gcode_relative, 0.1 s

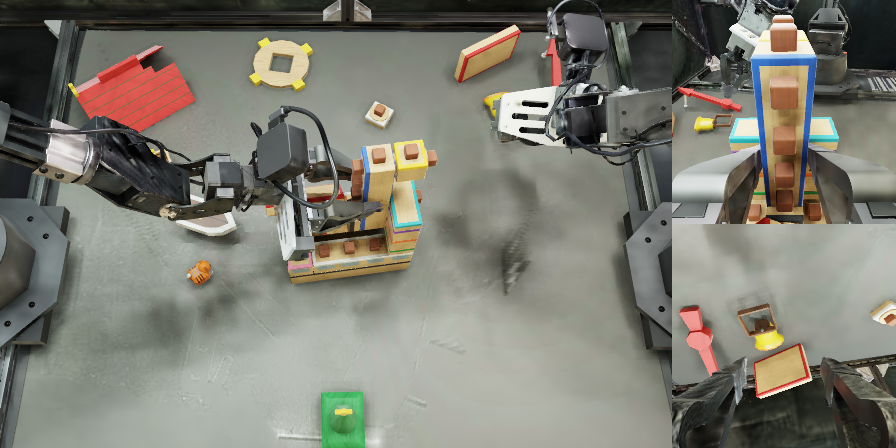R 179 -224 111, 52 17 -84, -3 98 17, 53. L 56 -24 162, 13 -96 -25, -99 -14 -1, 31. Camera -267 12 839, 38 0 -92, 1 -100 0

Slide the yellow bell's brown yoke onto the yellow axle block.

T1 G91 G1 X0.3 Y-1.4 Z-1.8 A-0.7 B-0.5 C0.6 S54.4
T2 G91 G1 X0.0 Y0.0 Z0.0 A0.0 B0.0 C0.0 S0.0
